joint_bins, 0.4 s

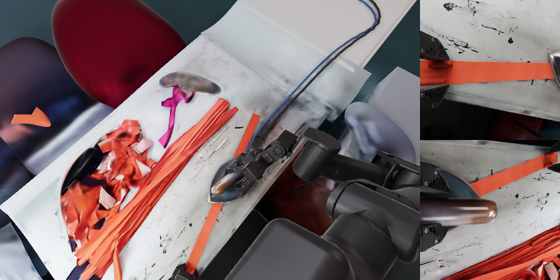R joints 31 -44 -6 -147 17 30 70, 276 -161 85, 18 56 -81, 98 -4 19, 39. L joints 46 73 -6 -157 27 52 -6, 154 144 15, 20 -47 -86, -92 -38 -1, 36. Camera 187 19 917, 28 -25 -93, -68 -74 0

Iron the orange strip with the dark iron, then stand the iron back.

128 128 130 129 129 127 127 0 128 128 128 128 128 128 128 55
